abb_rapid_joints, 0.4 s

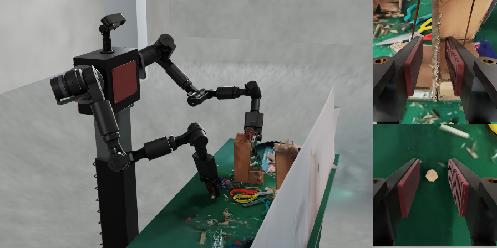R joints -66 82 89 -91 35 89 -33, 503 -120 31, 15 31 -94, 90 -43 0, 31. L joints 39 86 -111 -52 -60 82 72, 610 160 149, 13 -86 -50, -99 -16 3, 24. Camera 932 -1678 948, -32 88 -34, 94 34 0
T_ROB_R: MoveAbsJ [-66.3,82.0,89.3,-90.8,35.4,89.5,-32.9], vmax, fine, tool0;
T_ROB_R: g_MoveTo 31.0;
T_ROB_L: MoveAbsJ [38.9,85.9,-110.9,-52.0,-60.4,81.6,71.6], vmax, fine, tool0;
T_ROB_L: g_MoveTo 24.3;

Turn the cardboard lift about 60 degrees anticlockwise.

T_ROB_R: MoveAbsJ [-66.6,82.3,88.9,-89.6,35.1,88.2,-33.5], vmax, fine, tool0;
T_ROB_R: g_MoveTo 31.7;
T_ROB_L: MoveAbsJ [38.1,87.2,-110.4,-50.1,-59.7,79.8,72.5], vmax, fine, tool0;
T_ROB_L: g_MoveTo 25.0;
